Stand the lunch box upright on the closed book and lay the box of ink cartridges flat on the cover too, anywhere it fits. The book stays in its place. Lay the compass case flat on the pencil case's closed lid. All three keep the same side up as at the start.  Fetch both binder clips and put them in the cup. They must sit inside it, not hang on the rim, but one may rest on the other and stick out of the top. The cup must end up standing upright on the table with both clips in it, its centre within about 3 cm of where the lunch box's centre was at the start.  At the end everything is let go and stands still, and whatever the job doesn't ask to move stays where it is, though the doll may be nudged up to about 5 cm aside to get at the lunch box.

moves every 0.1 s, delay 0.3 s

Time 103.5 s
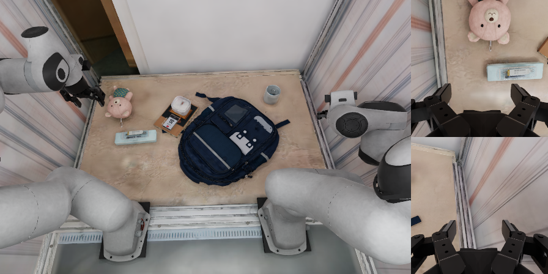C561 R621688379536570561593465485066e579576264 L377681386500600500600500503085e390575275

R497496489
R497496489
R497496490
R496496491
R496495494e490504489
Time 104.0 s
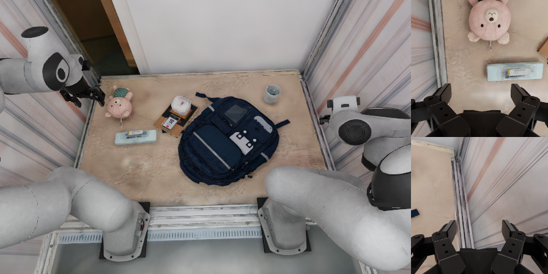C561 R622688373537570561592464485066e575577260 L377681386500600500600500503085e390575275

R496495496e491503491
R496495498
R496496500
R497496500
R497496500
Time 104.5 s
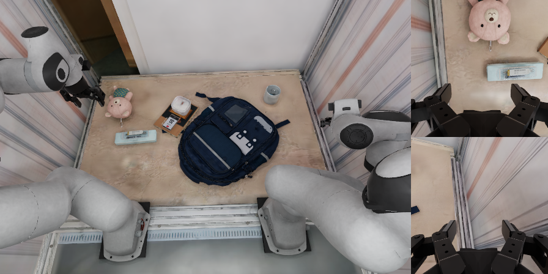C561 R622687371537570561592464485066e573578259 L377681386500600500600500503085e390575275

R497497500
R498497500
R499498499
hold
hold
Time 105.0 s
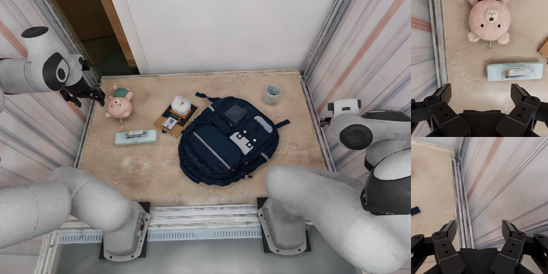C561 R621687371537569562592464485066e573578258 L377681386500600500600500503085e390575275

hold
hold
R502501501
R501501501
hold
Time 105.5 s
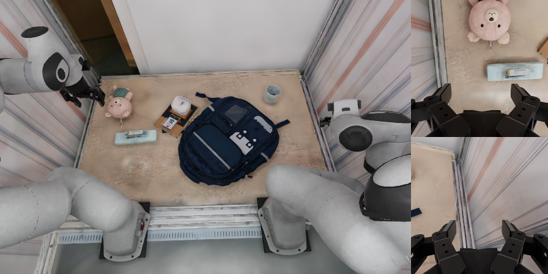C561 R620686371537568563592464484066e572578256 L377681386500600500600500503085e390575275

hold
hold
R501502497498500500500
R502502494
R503502491
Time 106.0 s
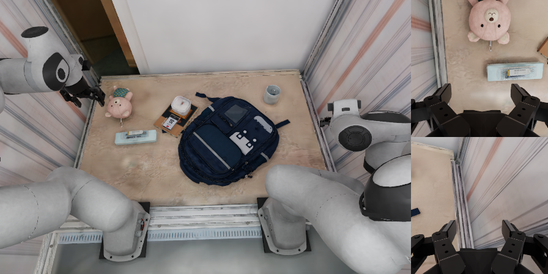C561 R621686371538568563592464484066e572578256 L377681386500600500600500503085e390575275

R503503489497501501500
R502502489497501501500
R501502488497500502500
R500501489497500502500
R500501489497500502500
